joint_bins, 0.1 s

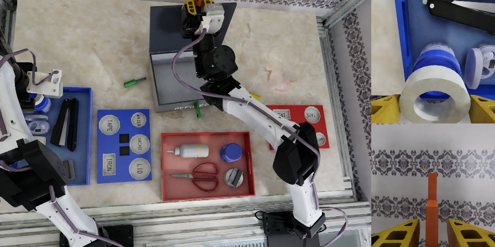R joints 36 141 112 44 27 -8, 596 38 281, 96 13 24, 13 -99 2, 24. L joints 25 127 118 -80 0 112, 403 473 106, 1 2 -100, -100 -1 -1, 57. Camera 153 202 860, 20 -19 -96, -5 -98 19

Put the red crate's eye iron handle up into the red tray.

129 124 128 119 133 132 66 123 121 119 132 126 123 44
